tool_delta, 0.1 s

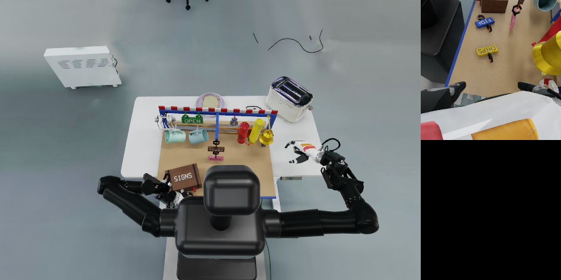R 392 1038 528, -71 70 -2, -15 -12 98, 69, tips -46 103 190, -50 195 197, -51 123 149, -71 125 142, -93 128 136. L -95 1248 390, 18 64 75, 52 59 -62, 0, tips -1 145 166, 6 172 180, 17 140 131, 32 150 122, 53 158 115. Camera 1299, 0 86 51, 100 0 0

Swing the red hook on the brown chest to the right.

R500500500500500500507t500501500i500500500 L500495506t500500500l500500500
